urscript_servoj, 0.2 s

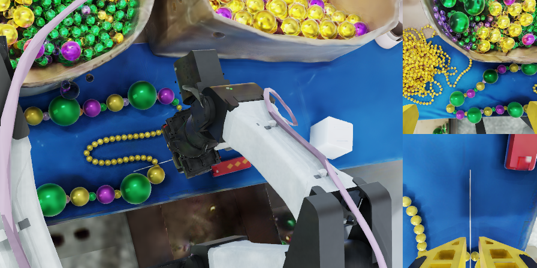R joints -1 81 41 -50 7 81, 205 -172 36, 0 -12 -99, -99 -15 1, 11. L joints 13 77 97 -84 6 11, 271 195 306, 45 0 -90, 1 -100 1, 94. Camera 24 202 865, 22 -44 -87, -25 -89 39
servoj([-0.0147, 1.4083, 0.7139, -0.8729, 0.1222, 1.4088]) # right
rq_move(227) # right
servoj([0.2216, 1.3403, 1.6914, -1.4673, 0.1042, 0.1844]) # left
rq_move(0) # left

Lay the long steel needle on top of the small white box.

servoj([0.0399, 1.4117, 0.7107, -0.8686, 0.1668, 1.4926]) # right
rq_move(228) # right
